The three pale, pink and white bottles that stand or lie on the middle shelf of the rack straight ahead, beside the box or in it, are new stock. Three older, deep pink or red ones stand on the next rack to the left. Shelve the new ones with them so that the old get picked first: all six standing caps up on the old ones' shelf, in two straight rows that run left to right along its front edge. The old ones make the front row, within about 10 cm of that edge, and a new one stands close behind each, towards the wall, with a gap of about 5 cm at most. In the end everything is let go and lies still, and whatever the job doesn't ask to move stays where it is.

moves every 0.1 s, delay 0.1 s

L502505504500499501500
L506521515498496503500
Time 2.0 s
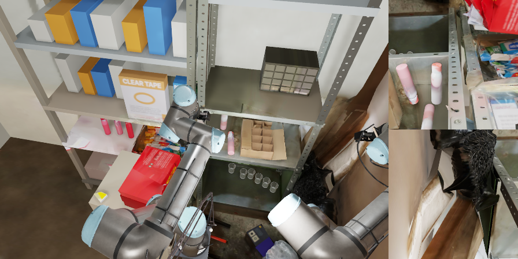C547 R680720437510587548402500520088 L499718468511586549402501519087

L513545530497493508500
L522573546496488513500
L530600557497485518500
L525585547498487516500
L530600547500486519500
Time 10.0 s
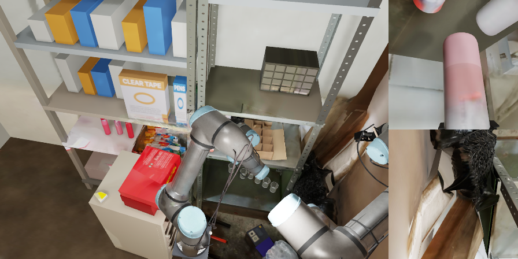C547 R680720437510587548402500520088 L546782538469536588406500467036

hold
L499498498499500498490
L493495490497502494490
L485492478494505488490
L476490461490508481490
L467489442487511474490
L461492423484513469490
L457496405482515465490
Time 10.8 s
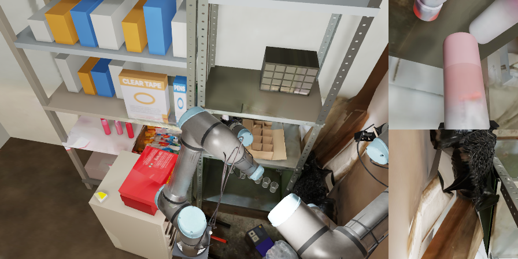C547 R680720437510587548402500520088 L542780530480546587405512472036

L457503391480515464490
L459509385480515465490
L464514386481514468490
L471516398483512473490
L479515420487509479490
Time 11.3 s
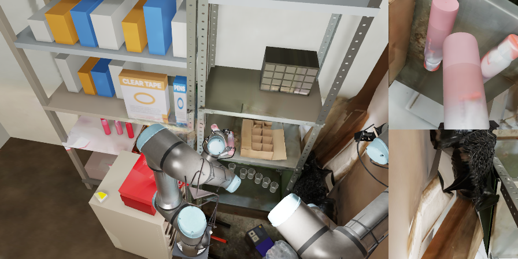C547 R680720437510587548402500520088 L530780499513562578411542482036

L487511447491506486490
L493508468495503492490
L496505484497501496490
L498503492
L499501497
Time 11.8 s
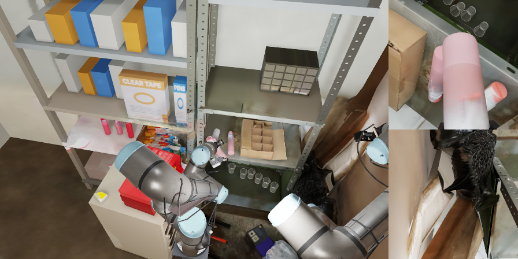C547 R680720437510587548402500520088 L527783483527565571417553483036

L500501498
hold
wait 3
L496500502
L486496507502499501490
L469491514504497503490
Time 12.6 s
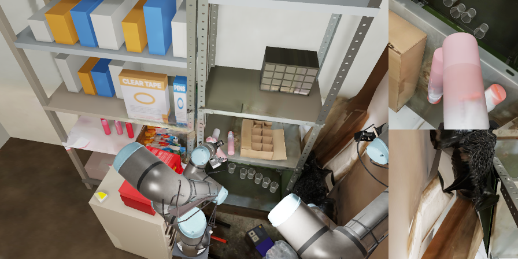C547 R680720437510587548402500520088 L526783482527565571417553483036

L449484522506494506490
L427477529509491508490
L404471532511488511490
L383465531512486514490
L404471523510489512490
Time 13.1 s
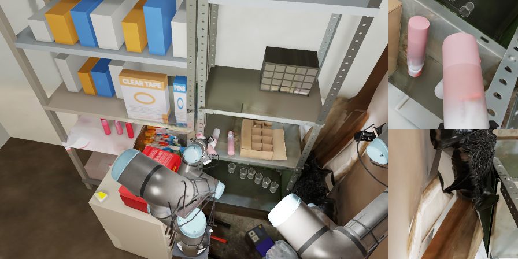C547 R680720437510587548402500520088 L506778489516561577415548480036

L391468517510487514490
L378465509510486517490
L401471505508488514490
L385467497508486517490
L374463487507484519490
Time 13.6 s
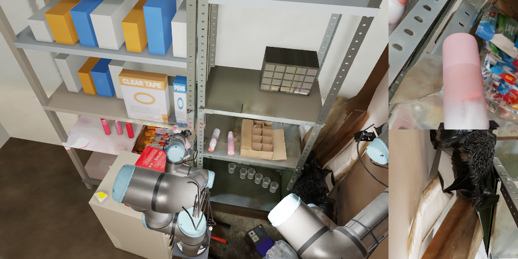C547 R680720437510587548402500520088 L474768492496555584411537472036

L398470487505487516490
L387466477505486518490
L383464467504485520490
L377462457503484521490
L403470463502487517490
